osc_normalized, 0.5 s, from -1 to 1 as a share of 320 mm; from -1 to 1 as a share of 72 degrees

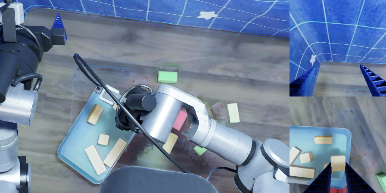R 324 89 94, 17 47 -87, 95 -32 1, 30. L 476 302 332, 88 8 -47, 8 -100 -1, 103. Camera 147 -2 1135, 20 3 -98, 13 -99 0

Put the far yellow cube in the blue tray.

[-0.070, 0.087, -0.164, 0.001, 0.002, 0.002, 0.68, 0.000, 0.000, 0.000, 0.000, 0.000, 0.000, -1.00]
